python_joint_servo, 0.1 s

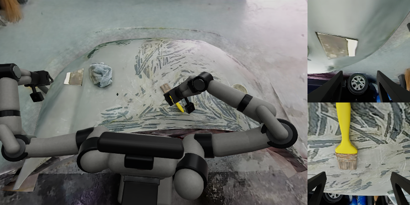R joints 40 123 80 -142 -39 -54 -23, 389 -113 1059, 30 25 -92, -65 76 0, 90. L joints 44 91 76 -95 -93 -80 12, 394 554 1084, 43 4 -90, -22 97 -7, 47. Torso joints 705. Base. Camera -17 -24 1797, 43 1 -90, 9 -100 3
right.servo_j([0.702, 2.141, 1.397, -2.484, -0.679, -0.941, -0.401])
right.gripper.move(0.090)
left.servo_j([0.763, 1.587, 1.329, -1.656, -1.618, -1.396, 0.205])
left.gripper.move(0.047)
torso.move(0.705)
base.move(0.000, 0.000, 0.000)

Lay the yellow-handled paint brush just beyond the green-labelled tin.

left.gripper.move(0.048)
base.move(0.008, 0.005, -0.013)
